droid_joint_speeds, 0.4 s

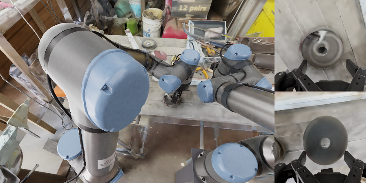R joints -69 -77 -142 -51 90 30, 334 -291 71, 0 0 -100, -17 -99 0, 86. L joints -126 -110 -115 -46 90 -102, 347 -135 29, 0 0 -100, 91 -41 0, 88. Camera -111 -4 765, 54 11 -83, 12 -99 -6

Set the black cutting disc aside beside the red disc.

[0.16, -0.41, 0.34, 0.07, 0.00, 0.29, 0.14, 0.39, 0.07, 0.30, -0.36, 0.00, 0.21, 0.00]
